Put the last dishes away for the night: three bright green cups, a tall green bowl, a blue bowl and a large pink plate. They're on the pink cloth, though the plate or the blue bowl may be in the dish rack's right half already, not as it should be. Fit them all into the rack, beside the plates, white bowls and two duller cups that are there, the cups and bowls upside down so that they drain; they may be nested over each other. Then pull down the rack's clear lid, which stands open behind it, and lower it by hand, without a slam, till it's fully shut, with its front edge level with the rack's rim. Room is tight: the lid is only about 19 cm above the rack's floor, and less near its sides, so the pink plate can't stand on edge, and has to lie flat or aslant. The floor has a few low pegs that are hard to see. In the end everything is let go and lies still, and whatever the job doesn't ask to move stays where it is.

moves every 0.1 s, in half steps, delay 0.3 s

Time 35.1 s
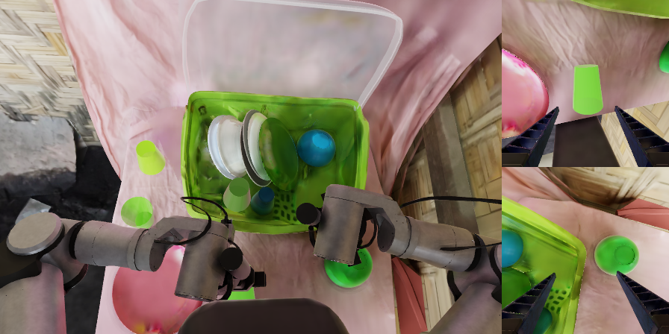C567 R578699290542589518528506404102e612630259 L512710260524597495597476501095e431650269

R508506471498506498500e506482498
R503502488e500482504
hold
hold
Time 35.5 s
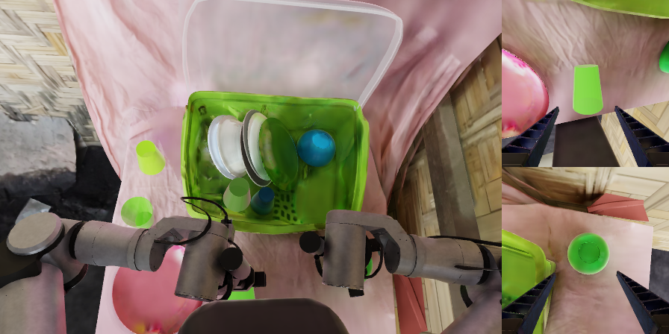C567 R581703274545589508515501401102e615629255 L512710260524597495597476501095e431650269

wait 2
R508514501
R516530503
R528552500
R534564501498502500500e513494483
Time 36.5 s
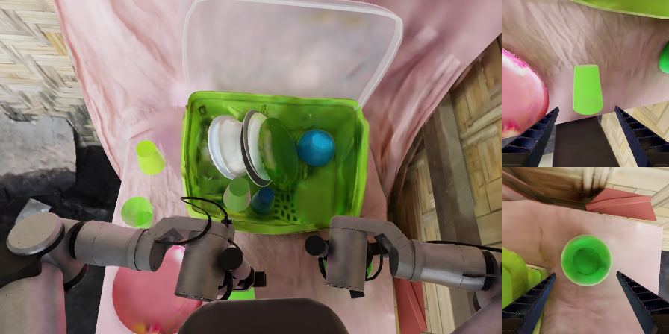C567 R586714274545589507515500401102e617628253 L512710260524597495597476501095e431650269

R504508500
R502504500
R502502500500500500478
R502502500500500500478e500490504
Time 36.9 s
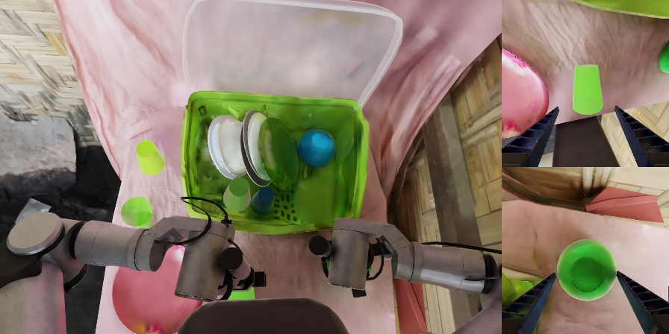C567 R589719275545589507515500401102e617628252 L512710260524597495597476501095e431650269

R502502498498500500482e498490504
R502502498498500500483
R500502498500500500483
hold
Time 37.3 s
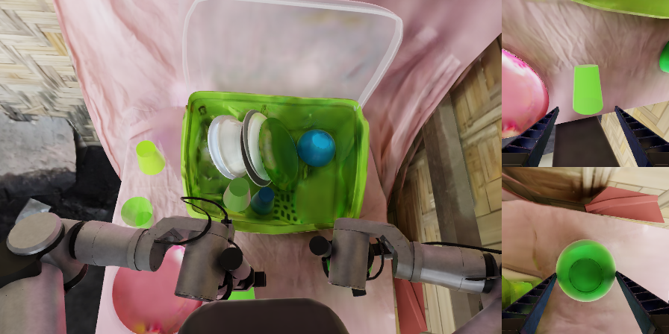C567 R589719275545589507515500401099e617628252 L512710260524597495597476501095e431650269

hold
hold
hold
R500488498
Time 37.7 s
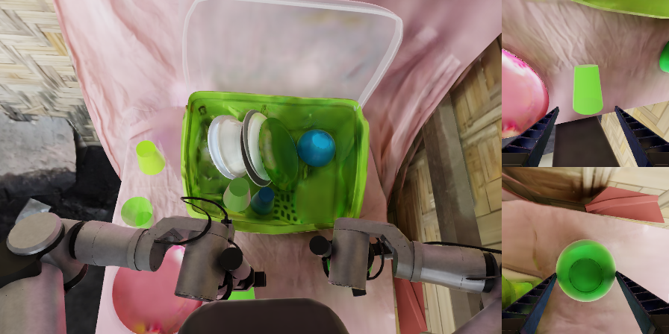C567 R589719275545589507515500401099e617627252 L512710260524597495597476501095e431650269

R500476498
R491444493492490501490
R479422488484480503490
R463402495474466506490
R454394496464456507490
R456390532468456507490
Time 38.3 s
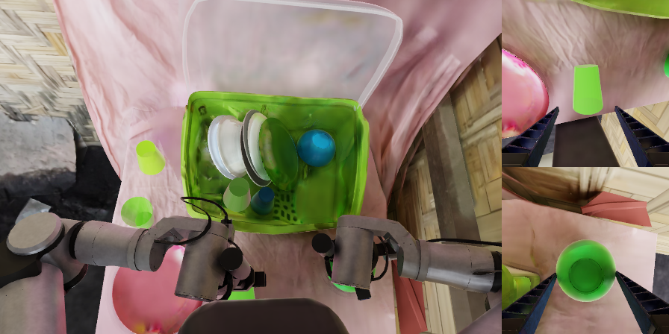C567 R588712272544590503520494402099e617623253 L512710260524597495597476501095e431650269

R463390561476458504490e458446547
R471402591488466501490e453446546
R482414606494472500490
R487430615500478500490
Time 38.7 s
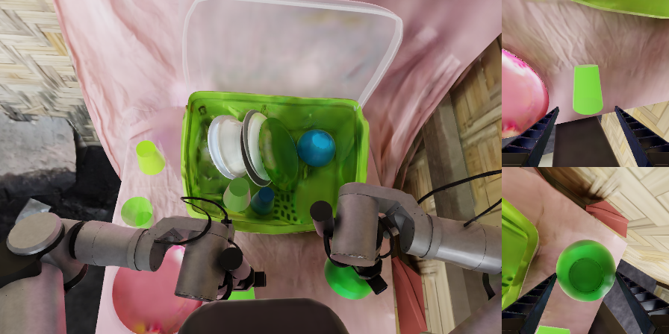C567 R580691272541591493549472418099e613615258 L512710260524597495597476501095e431650269

R490440623506484500490
R494454627512488499490
R496464629516492501490
R492478629518492505490
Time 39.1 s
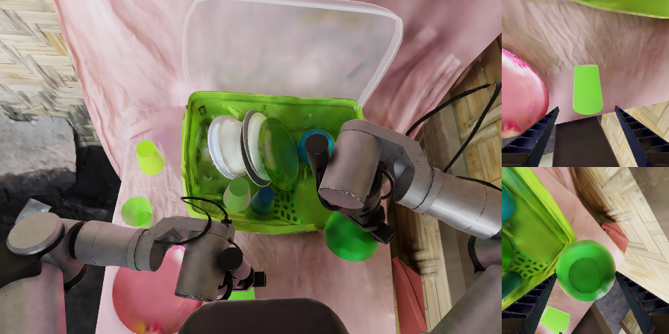C567 R576676294541591497566468431099e604607267 L512710260524597495597476501095e431650269

R492486631520494504490e454482524
R494496631523498506490e454486524
R497500635525500506490
R496512627525500508490
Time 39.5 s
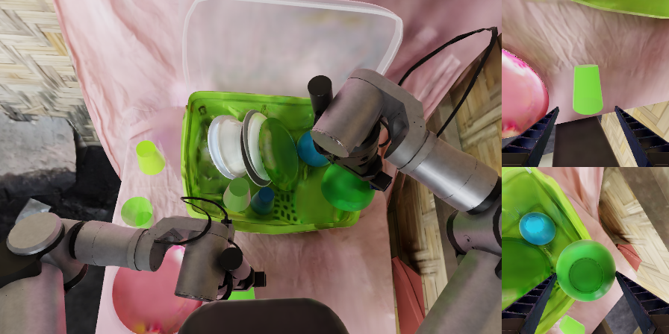C567 R574670320539591510572477434099e595605273 L512710260524597495597476501095e431650269

R493518621525500510490
R499518588519502509490
R501514558512504505490
R500506528506502504490
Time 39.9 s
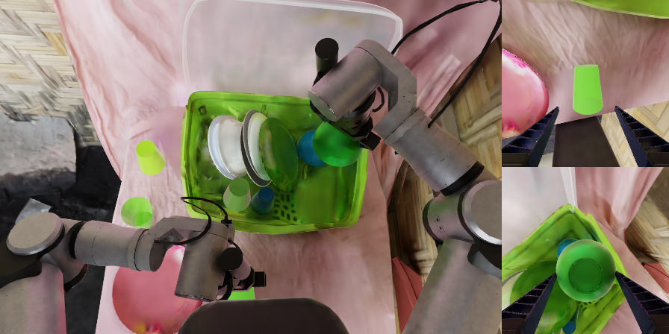C567 R573672347533590527574492433099e586605277 L512710260524597495597476501095e431650269

R499500508
R500496502
R500496502
R500496502
